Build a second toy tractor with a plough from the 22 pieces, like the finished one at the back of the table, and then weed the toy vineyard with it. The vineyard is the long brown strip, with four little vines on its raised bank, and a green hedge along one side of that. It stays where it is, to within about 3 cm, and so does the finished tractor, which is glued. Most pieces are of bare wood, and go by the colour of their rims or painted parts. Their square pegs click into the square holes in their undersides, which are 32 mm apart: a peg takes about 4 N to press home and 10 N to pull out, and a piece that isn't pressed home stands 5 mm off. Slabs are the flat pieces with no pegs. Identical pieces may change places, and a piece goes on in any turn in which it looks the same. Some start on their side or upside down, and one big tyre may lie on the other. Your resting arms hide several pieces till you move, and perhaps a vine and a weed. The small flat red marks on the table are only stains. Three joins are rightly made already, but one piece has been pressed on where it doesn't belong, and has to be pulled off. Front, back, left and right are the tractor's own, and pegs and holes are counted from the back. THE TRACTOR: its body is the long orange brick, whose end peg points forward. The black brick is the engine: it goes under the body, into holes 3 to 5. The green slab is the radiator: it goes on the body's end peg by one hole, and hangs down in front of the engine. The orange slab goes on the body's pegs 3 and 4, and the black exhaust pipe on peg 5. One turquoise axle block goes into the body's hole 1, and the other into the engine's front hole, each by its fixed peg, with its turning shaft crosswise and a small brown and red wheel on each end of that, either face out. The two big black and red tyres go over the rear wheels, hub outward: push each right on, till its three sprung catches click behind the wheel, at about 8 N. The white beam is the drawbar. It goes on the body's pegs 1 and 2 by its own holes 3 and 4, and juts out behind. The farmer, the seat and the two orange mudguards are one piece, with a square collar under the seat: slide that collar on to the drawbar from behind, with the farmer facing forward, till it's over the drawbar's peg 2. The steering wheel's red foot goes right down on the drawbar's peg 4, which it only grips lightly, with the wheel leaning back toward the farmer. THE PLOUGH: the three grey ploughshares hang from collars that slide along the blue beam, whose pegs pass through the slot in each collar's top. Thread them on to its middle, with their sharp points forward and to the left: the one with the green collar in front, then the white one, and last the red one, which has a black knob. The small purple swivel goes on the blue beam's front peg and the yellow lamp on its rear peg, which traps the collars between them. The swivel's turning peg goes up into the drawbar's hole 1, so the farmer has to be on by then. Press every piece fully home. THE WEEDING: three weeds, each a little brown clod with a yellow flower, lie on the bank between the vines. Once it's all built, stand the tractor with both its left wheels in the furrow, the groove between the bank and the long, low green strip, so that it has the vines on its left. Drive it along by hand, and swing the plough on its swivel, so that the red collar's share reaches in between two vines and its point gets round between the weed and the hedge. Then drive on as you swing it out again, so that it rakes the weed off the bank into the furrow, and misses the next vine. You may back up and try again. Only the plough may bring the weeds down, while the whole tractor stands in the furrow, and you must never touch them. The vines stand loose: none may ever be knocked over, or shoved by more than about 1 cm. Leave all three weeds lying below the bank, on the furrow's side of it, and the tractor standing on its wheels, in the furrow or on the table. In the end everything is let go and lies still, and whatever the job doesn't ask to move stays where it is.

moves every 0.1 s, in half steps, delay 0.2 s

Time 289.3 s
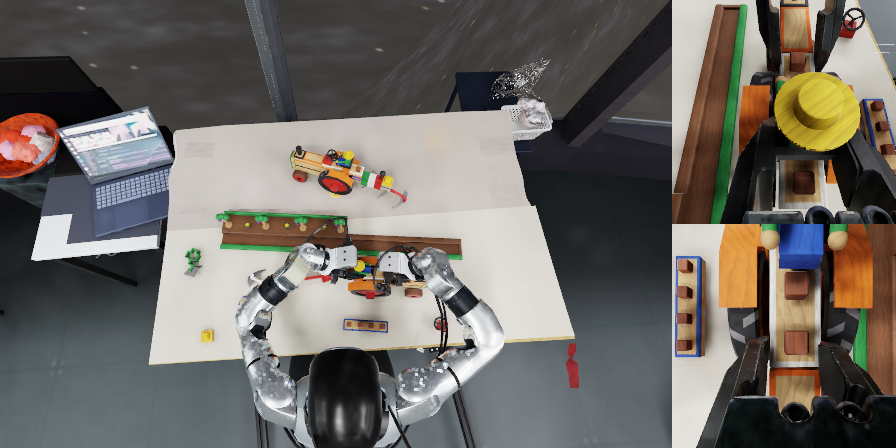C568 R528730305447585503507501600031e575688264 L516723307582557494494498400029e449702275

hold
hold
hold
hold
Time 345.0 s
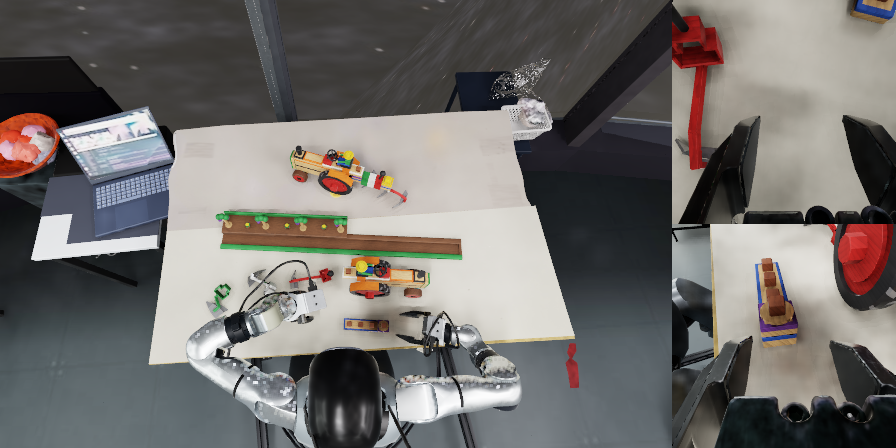C568 R538747275408534520522502598053e584697240 L478744287537592514522506403053e427691258

R496500501503496500500 L433484524508478514500
R496500501503494500500 L427482526509476516500
R496500501503494500500 L433480524511478515500
R496500501501494502500 L435480523512476513500
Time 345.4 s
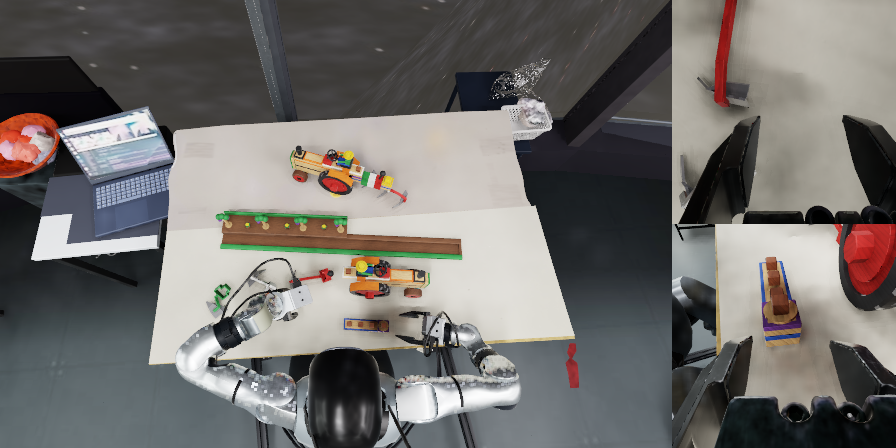C568 R538747274408534518520502598053e584698241 L465743289526594520533511406053e425686253

R496500501 L427480526513474515500
R496500501503496500500 L438482523512478513500
R497500502503494500500 L436484524512478513500
R496502501503492500500 L426486524515474517500
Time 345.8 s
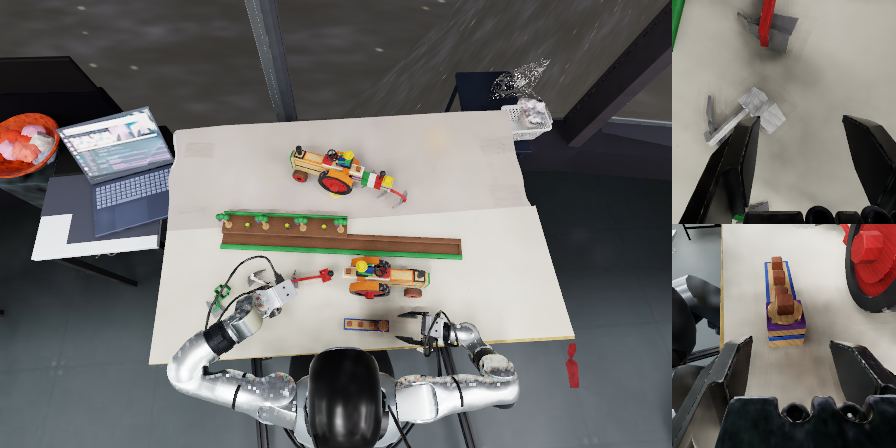C568 R537748274407534515517502599053e583699241 L453740292513595528545519413053e423683248

R497502502 L435488523513478515500
R497502502 L434492518515478517500
R496500501503494500500 L425494520516476518500
R496500501 L433496517513478515500
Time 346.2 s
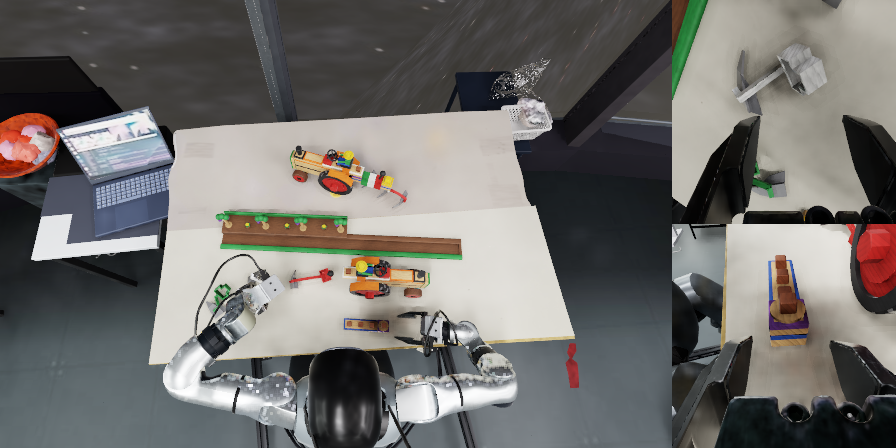C568 R537748274407533513514502599053e583700241 L442739295501594534553529420053e423681245

R496502501501494502500 L435502515513480518500
R496502501 L431506513512480521500
R495502504501496502500 L431508511512482521500
R498500504 L441508508510486517500
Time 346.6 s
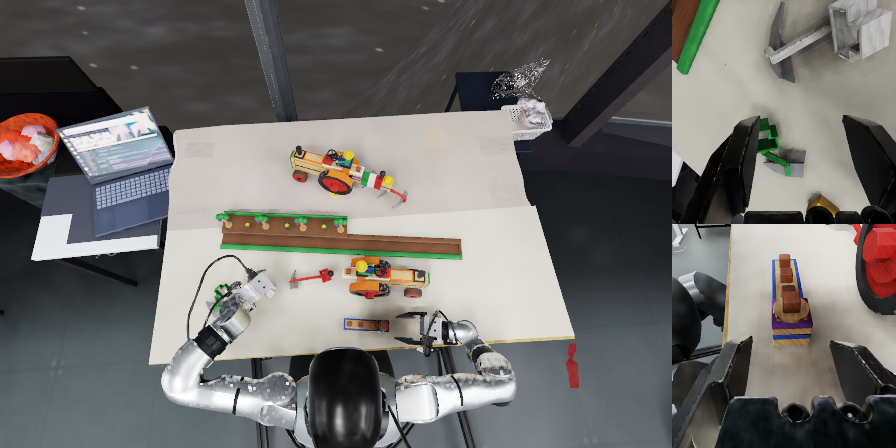C568 R536749273406533510511502599053e583701242 L431740296487591539559539429053e422681244

R498500504503496500500 L455508506508490514500
R498500504 L461506504507490513500e498514497
R496500505 L468506504505492511500e498514497
R497500502 L473496510507494510500
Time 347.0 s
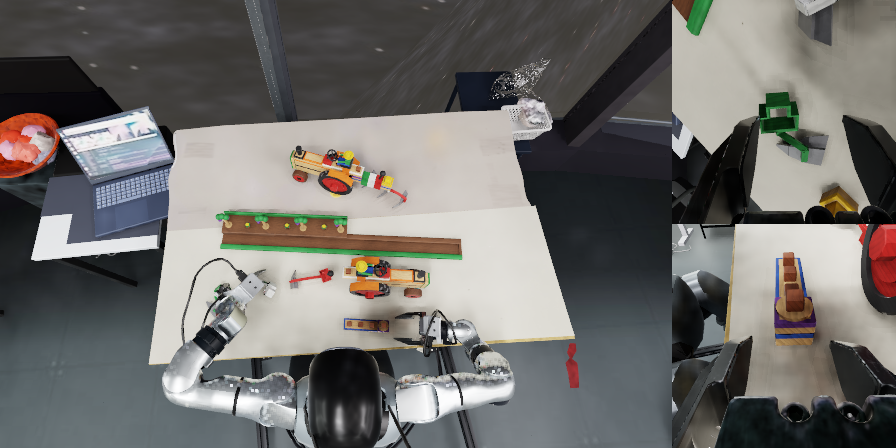C568 R536750273406533508510502600053e583702242 L422744296475589539561546435053e422682243

L476488518511496509500
L477496509507496507500
R497500502501496502500 L479498508506496505500
L479498508505496506500
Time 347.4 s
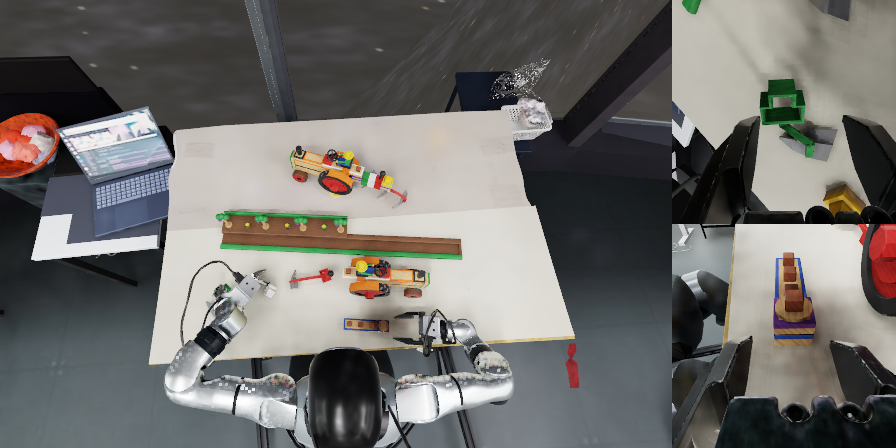C568 R536750273406533508509502600053e582702242 L418746295470587539561549438053e422684243

L485498506505498506500
L489496505504498505500
L491494504
L492494506
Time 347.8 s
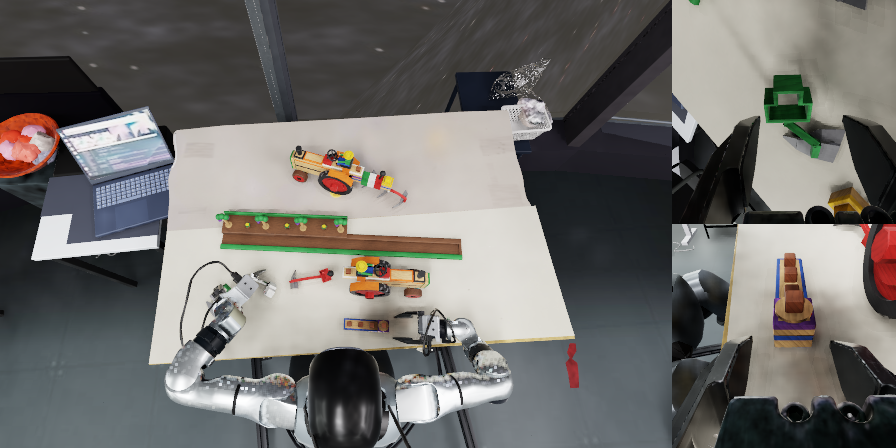C568 R535750273406532507508501600053e582703243 L417746295467586539560551439053e422685243

L492492506
L492492506
L496494505
L495494504
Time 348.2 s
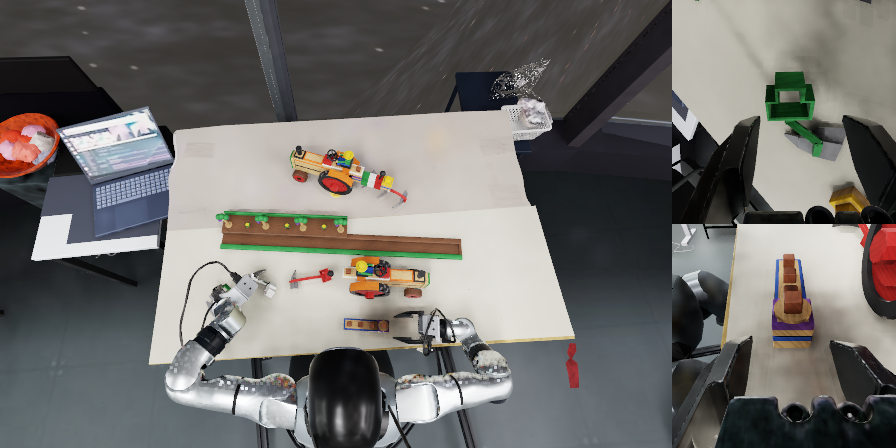C568 R536750273406532507508501600053e582703243 L416747295466585539560552439053e422685243

L497496502
L500496503
hold
hold
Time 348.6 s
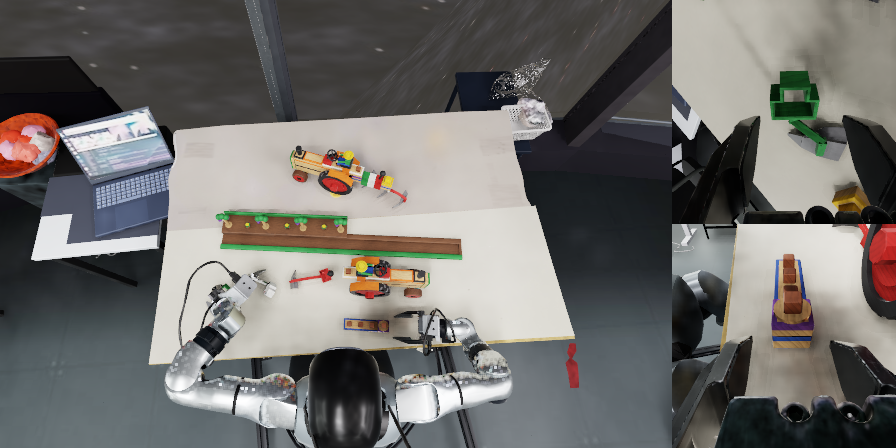C568 R535750273406532507508501600053e582703243 L415746296466585540560553440053e422685243

hold
R483506500
R471510501
R466514497
R468512494
R480510492
R483508493
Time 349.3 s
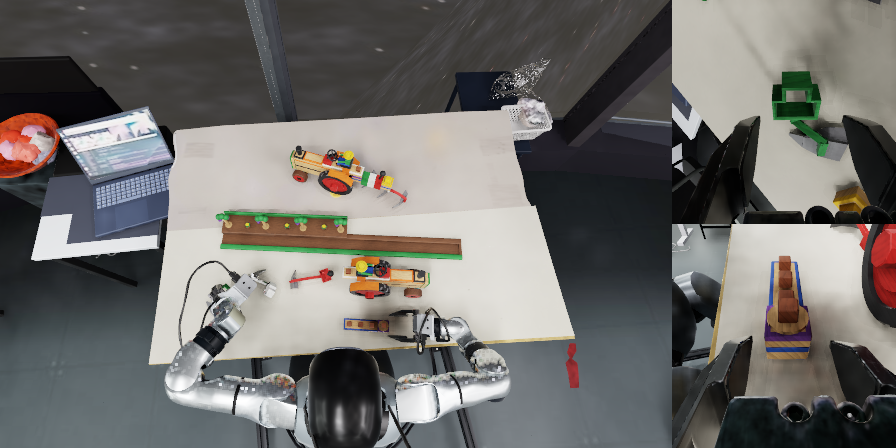C568 R532751274406532508509500600053e582704244 L415746296466585540560553440053e422685243

R482508496
R481506494498498497500
R481508494
R483508493
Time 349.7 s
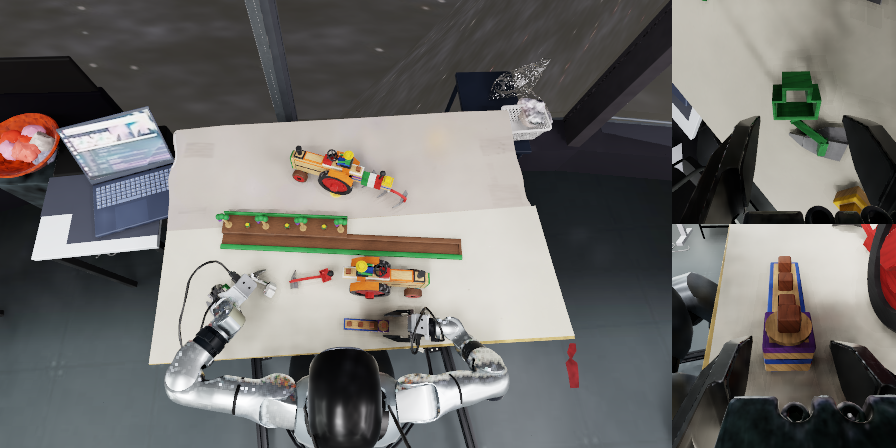C568 R529752275406532508509500600053e581705244 L415746296466585540560553440053e422685243

R484508495
R488504494498498501464
R493502493498498501464
R495502494498498501478
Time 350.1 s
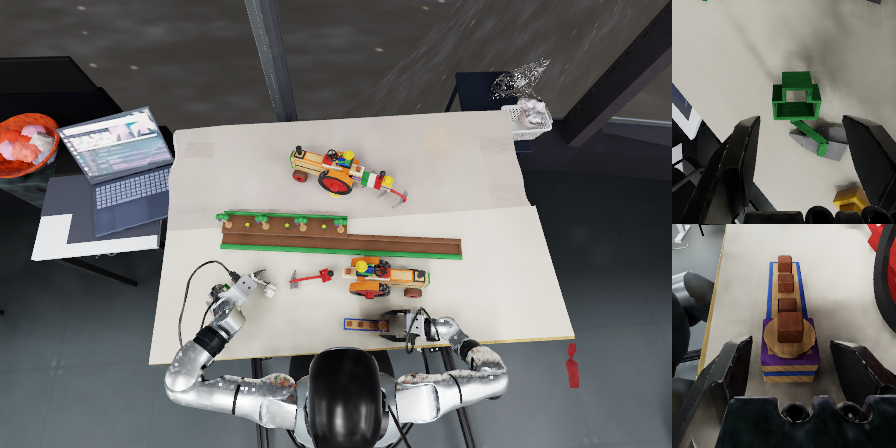C568 R526753275406533508509501600047e581705244 L415746296466585540560553440053e422685243

R498502494499498498487
R498502494499498498487
R498502494499498498487
R498500494
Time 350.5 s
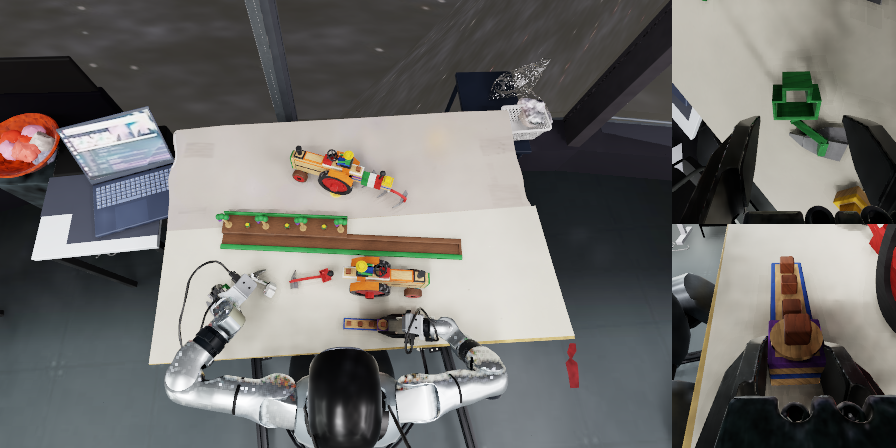C568 R526753275406533508509501600032e581705245 L415746296466585540560553440053e422685243

R499500496
hold
hold
hold
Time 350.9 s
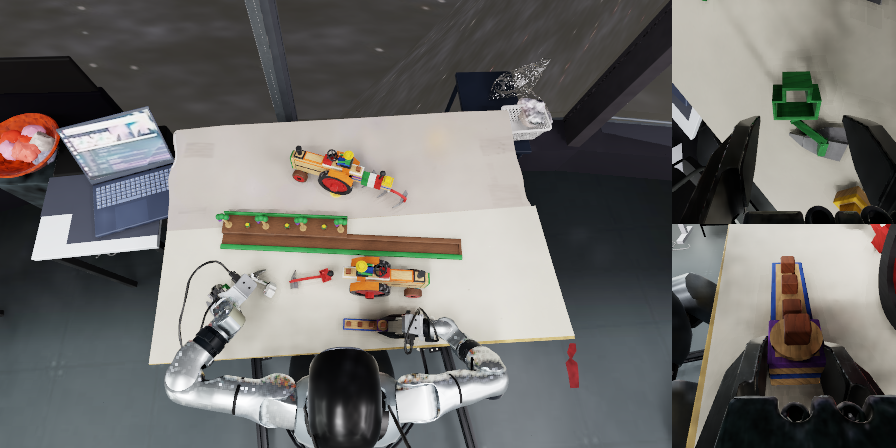C568 R525753274406533508509501600032e581705244 L415746296466585540560553440053e422686243

Le497528492
Le495558484
L494488509505500504500e498576480
L492470523514500505500e504576482
L490480510508498504500e511580482
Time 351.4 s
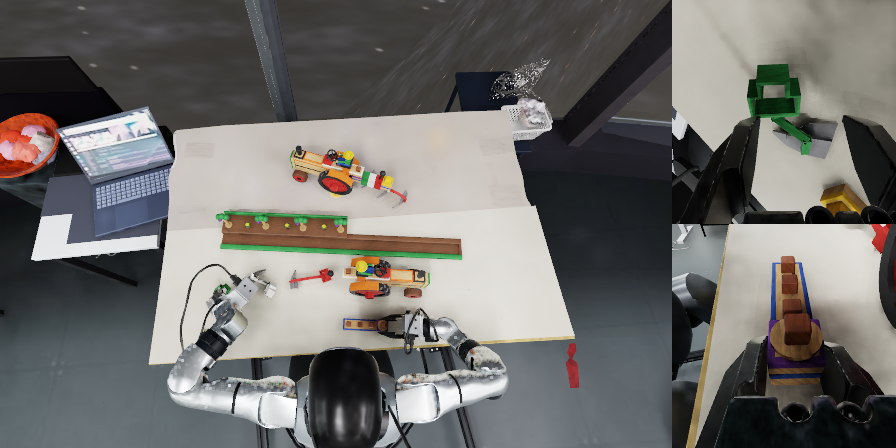C568 R525753274406533508508501600032e581705245 L416749294467587536561549438053e422691242

L490494497504494502500e518588480
L492500489502492499500e518574480
L490504483499490498500
L496506481496492495500
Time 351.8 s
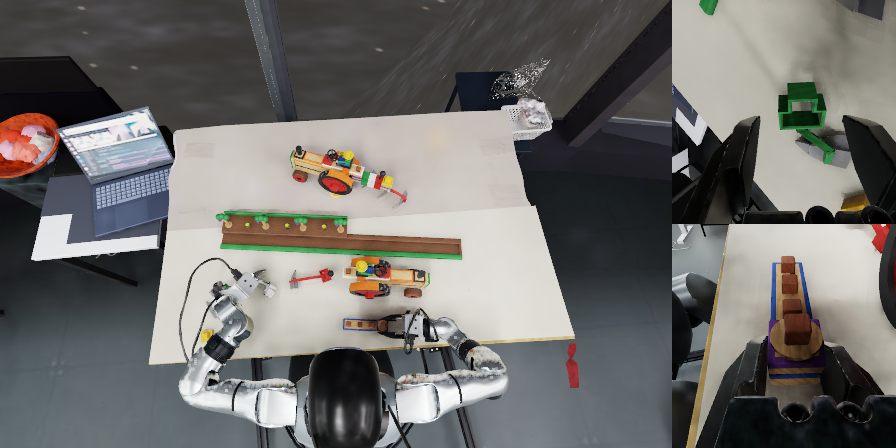C568 R525753274406533508508501600032e581705245 L416745298466584542558554439053e423702240

L503514480494494495500
L504512485495496496500
L501506492
L499500496
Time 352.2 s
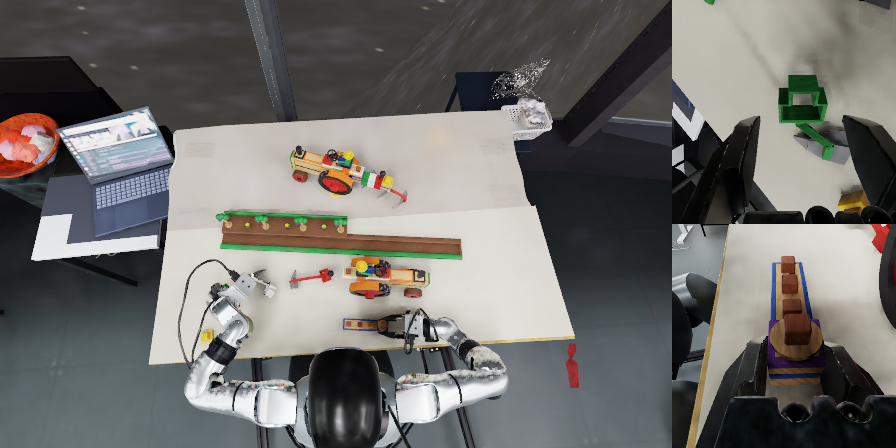C568 R525753274406533508508501600032e581705245 L415746297466584541560553441053e424706239

hold
hold
hold
hold
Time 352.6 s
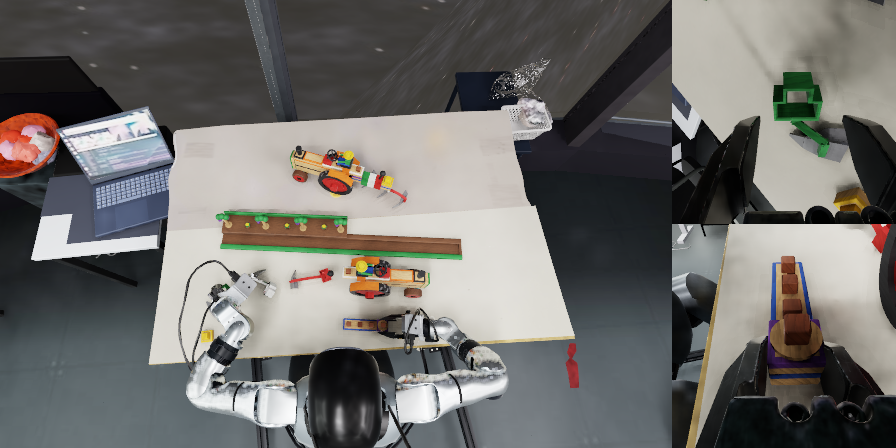C568 R525753274406533507508501600032e581705245 L415746296465585540560553440053e424707239

hold
L496514505
L490524510
L488526514
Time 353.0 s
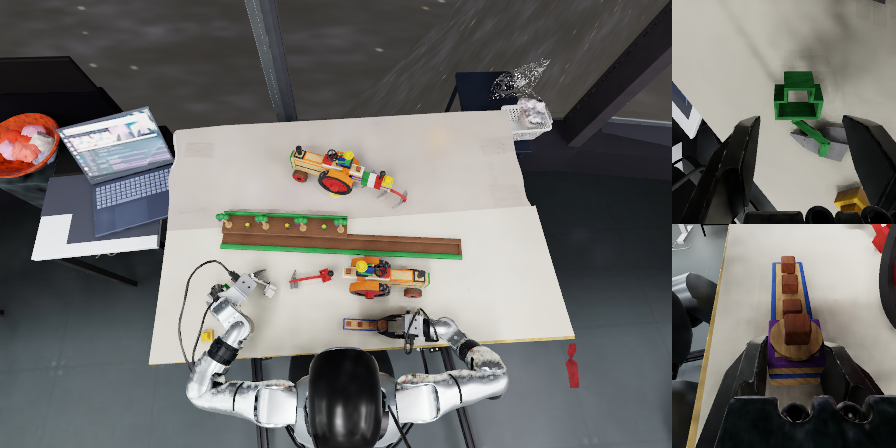C568 R525753274406533507508501600032e581705245 L415746296465585540561553441053e424708239

L489520513
L497512510
L500510510
L500510510
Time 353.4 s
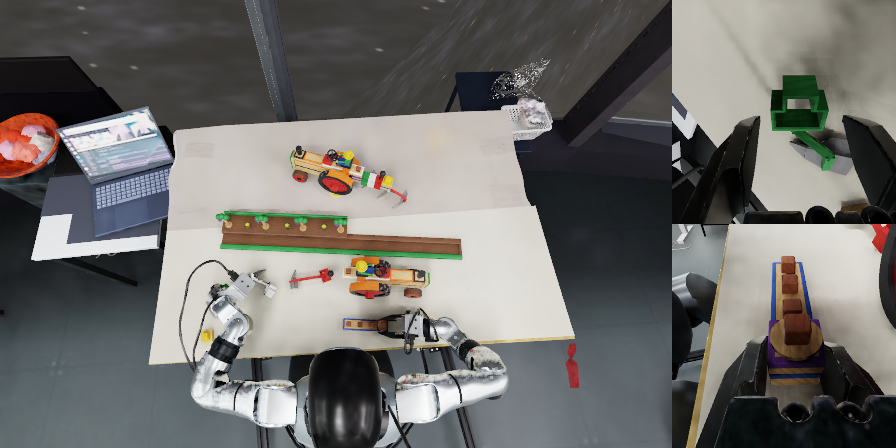C568 R525753274406533507508501600032e581705245 L413750298465585539561553441053e425710239

L497514510
L497514510
L500512510
L501506509502500499470
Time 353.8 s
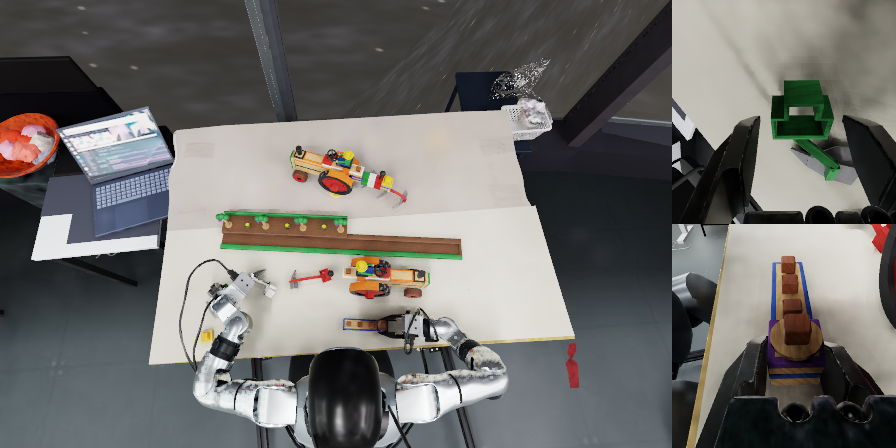C568 R525753274406533507508501600032e581705245 L412752299464585539561553441053e426711239

L503502508502500499470
L504502505502500499483
L504500502502502499487
L504500502500502497487
